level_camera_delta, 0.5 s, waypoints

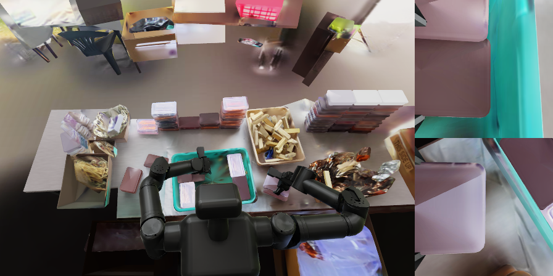R 424 1313 339, -17 98 8, 44 1 90, 90. L -82 1399 468, -29 95 15, 95 26 16, 95. Camera 1436, -1 89 46, 100 1 0

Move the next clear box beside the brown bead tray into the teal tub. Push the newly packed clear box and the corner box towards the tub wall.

R461472518501510501484 L486466503504505474501
